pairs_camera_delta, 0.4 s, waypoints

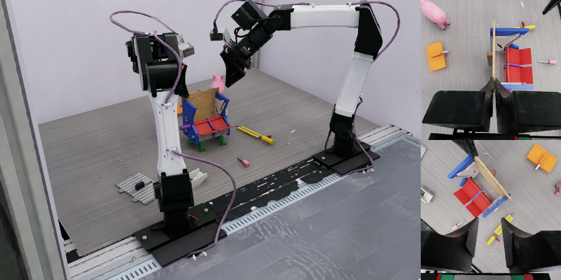R 57 -188 1376, -68 56 47, 17 -51 84, 38. L -76 -148 1386, 74 20 64, 51 44 -74, 4. Camera 745, 0 -86 -50

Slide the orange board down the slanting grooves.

R: position x=-41 y=-90 z=+54 rotation rx=+3.4 ry=+11.8 rz=+18.7 grip=+1 | L: position x=-1 y=-8 z=-9 rotation rx=+0.5 ry=-0.3 rz=+0.1 grip=+31
